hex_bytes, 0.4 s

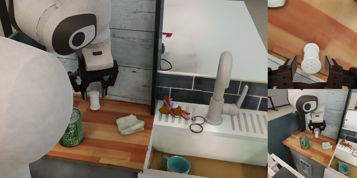R -114 451 681, -7 98 20, -95 0 -32, 44. Camera 639, 0 54 84, 100 0 0

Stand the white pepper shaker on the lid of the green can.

8007FF8007FF7FE800FFA
